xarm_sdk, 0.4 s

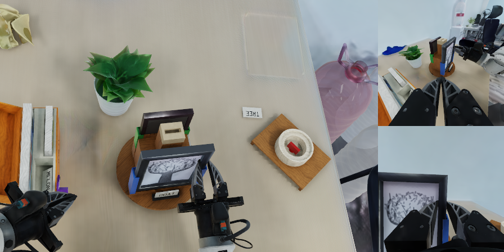R 427 -76 161, 98 9 18, 9 -100 1, 18. L 334 218 230, 50 -71 -50, -82 -58 0, 0. Camera 11 193 1170, 45 -21 -87, -9 -98 19
right.set_servo_cartesian([427.0, -75.7, 160.7, 3.3, -79.6, -178.3])
right.set_gripper_position(197)
left.set_servo_cartesian([333.6, 217.8, 230.4, 179.9, -59.9, -54.8])
left.set_gripper_position(0)

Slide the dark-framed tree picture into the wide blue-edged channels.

right.set_servo_cartesian([426.0, -72.9, 157.1, 0.5, -79.5, -175.2])
right.set_gripper_position(0)
left.set_servo_cartesian([333.5, 218.0, 230.3, 179.8, -59.9, -54.7])
